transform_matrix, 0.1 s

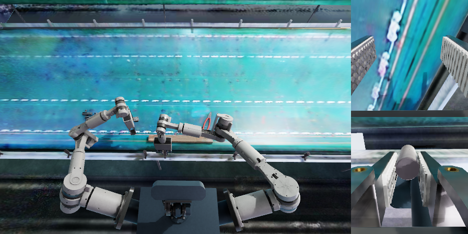R 311 88 44, 0 0 -100, 0 -100 0, 19. L 443 292 104, 1 0 -100, -94 -34 -1, 62. Camera -82 0 1233, 48 2 -88, 2 -100 -1
right matrix: 1.000 -0.005 0.000 0.311 -0.005 -1.000 -0.004 0.088 0.001 0.004 -1.000 0.044; gripper: 0.019
left matrix: 0.340 -0.940 0.006 0.443 -0.940 -0.340 0.001 0.292 0.001 -0.006 -1.000 0.104; gripper: 0.062

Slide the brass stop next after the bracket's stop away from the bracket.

right matrix: 1.000 -0.005 -0.002 0.312 -0.005 -1.000 -0.001 0.089 -0.002 0.001 -1.000 0.048; gripper: 0.014
left matrix: 0.340 -0.940 0.006 0.444 -0.940 -0.340 0.002 0.292 0.001 -0.006 -1.000 0.104; gripper: 0.063
